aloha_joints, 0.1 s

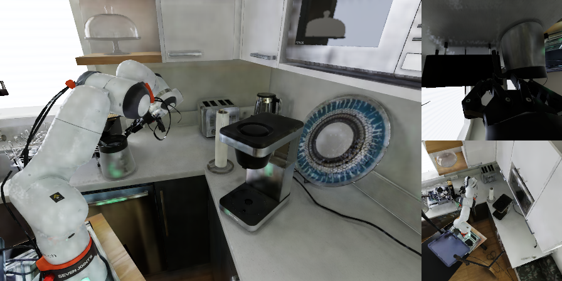R joints 12 38 25 -82 33 84 -123, 389 460 167, -78 34 -52, -43 -90 6, 50. Camera 26 -571 601, 61 66 -44, 72 -69 -2
[0.208, 0.657, 0.440, -1.432, 0.584, 1.459, -2.147, 0.57]

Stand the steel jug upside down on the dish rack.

[0.203, 0.917, 0.479, -1.199, 0.651, 1.309, -2.183, 0.49]
